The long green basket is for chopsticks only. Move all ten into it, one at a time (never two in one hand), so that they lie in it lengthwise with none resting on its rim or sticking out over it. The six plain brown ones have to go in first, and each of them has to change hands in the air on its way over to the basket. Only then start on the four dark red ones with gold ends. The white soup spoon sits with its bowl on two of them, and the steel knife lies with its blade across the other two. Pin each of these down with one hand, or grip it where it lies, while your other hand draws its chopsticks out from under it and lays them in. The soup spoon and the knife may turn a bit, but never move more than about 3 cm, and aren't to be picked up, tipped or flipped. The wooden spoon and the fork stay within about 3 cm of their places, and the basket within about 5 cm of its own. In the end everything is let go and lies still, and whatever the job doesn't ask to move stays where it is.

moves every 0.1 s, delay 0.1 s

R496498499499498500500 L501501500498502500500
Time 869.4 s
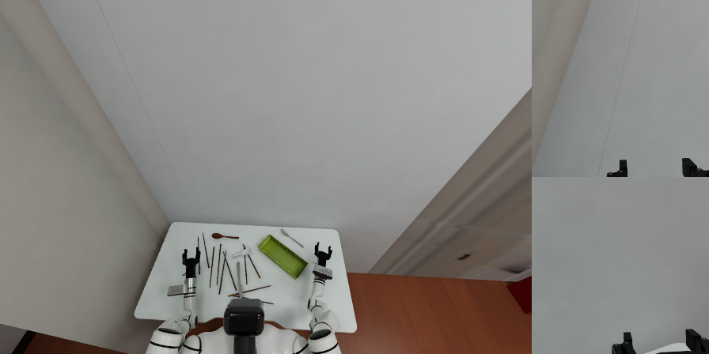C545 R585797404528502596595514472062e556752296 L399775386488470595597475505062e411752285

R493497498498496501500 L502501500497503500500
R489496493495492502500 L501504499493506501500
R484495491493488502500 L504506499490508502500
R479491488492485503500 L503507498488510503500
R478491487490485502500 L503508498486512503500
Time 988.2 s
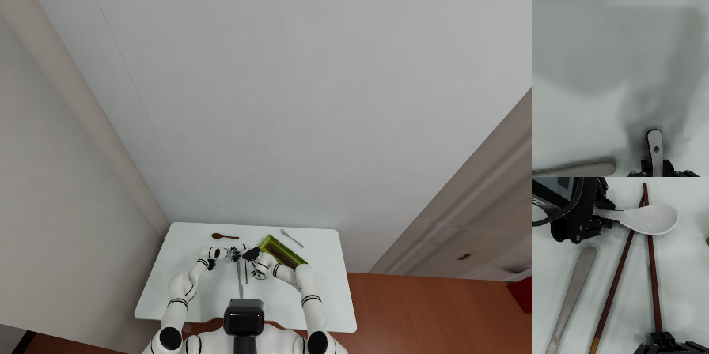C545 R487825372488596524587499548006e541724328 L457823400528588537471471591015e419730321

R518499470e528495502
R513499480
R514500480
R516499474
R519500469
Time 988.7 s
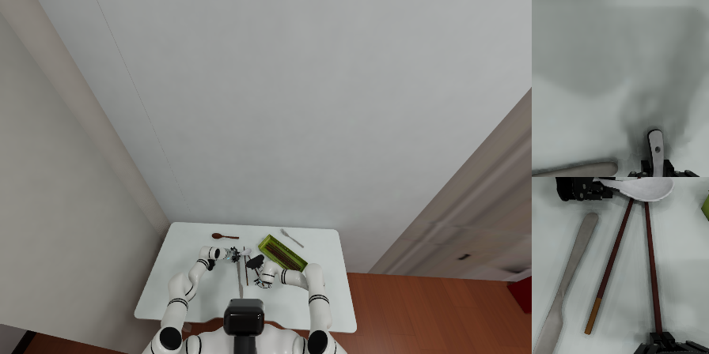C545 R493824360487597523587500549006e551723328 L457823399528589537471471591015e419730321

R518484475
R516468478
R520461497501497500495
R528463512501494500495
R533476524501494499495
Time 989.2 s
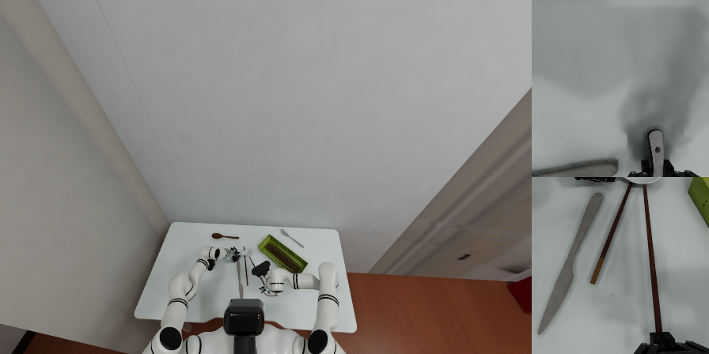C545 R501813350486597522585500552006e563717327 L457823399528589537471471591015e419730321

R531489525500494500495
R530495525500495500495
R529496525500496500495
R529496524500495500495
R528496523500495501495
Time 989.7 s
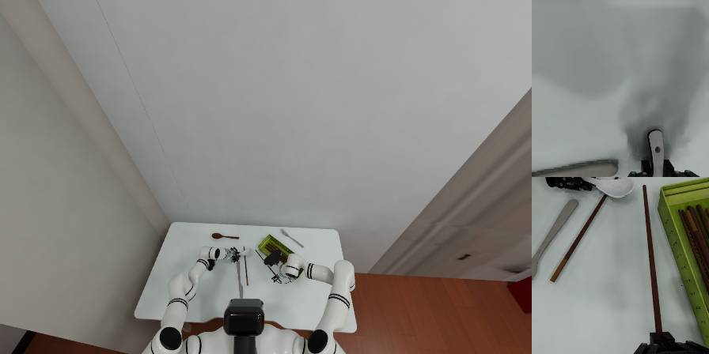C545 R516808362484597520577499564006e575708325 L457823399528589537471471591015e419730321

R528497524500495501495
R528498524500495500495
R525498521500496500495
R515498513
R512501510499498501495
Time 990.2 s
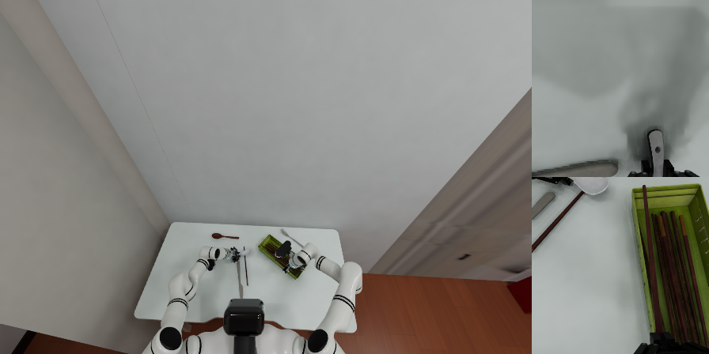C545 R529807374482597519569499572006e579706323 L457823399528589537471471591015e419730321

R511503510499496501495
R512504509499498500495
R507503505
R505502504500499501495
R504502503
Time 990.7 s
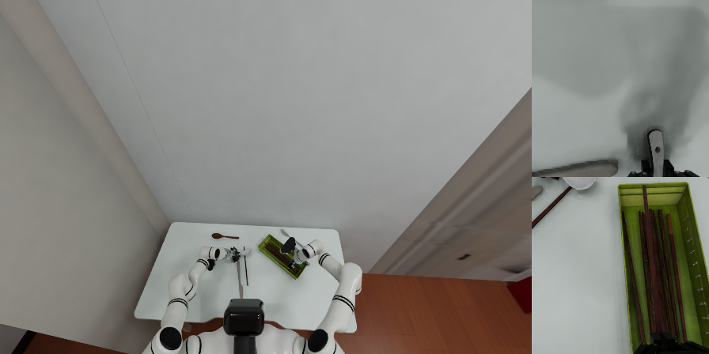C545 R535808378481597518566499575006e579707323 L457823399528589537471471591015e419730321

R504502503499499500495
R503502504
R503502504500498501495
R503502503
R501502501
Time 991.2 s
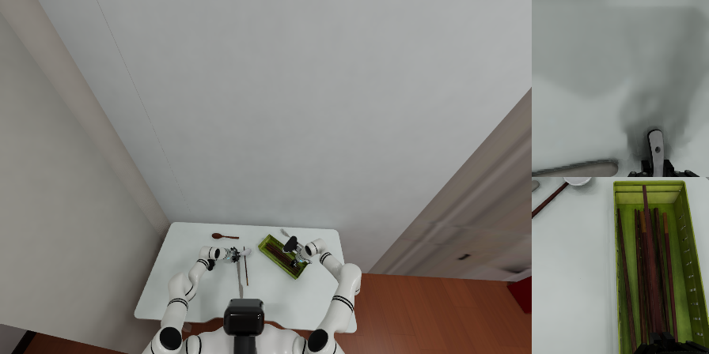C545 R538809381481597517563499577006e579708323 L457823399528589537471471591015e419730321

hold
R497499499
R498499500
hold
hold
